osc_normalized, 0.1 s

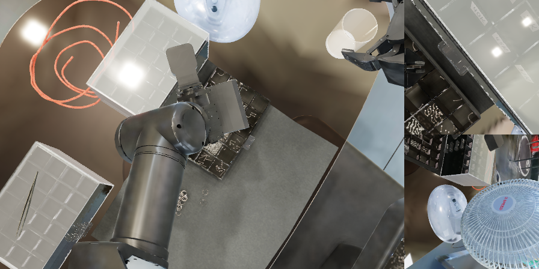R 196 -349 234, 82 10 -56, 14 -99 4, 105. L 349 -100 44, 17 -16 -97, -64 -77 1, 2. Camera 234 52 976, 9 -13 -99, -84 -55 0

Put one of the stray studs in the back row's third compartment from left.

[0.000, 0.000, 0.000, 0.000, 0.000, 0.000, -1.00, -0.003, -0.001, 0.000, 0.007, 0.004, -0.005, 0.70]
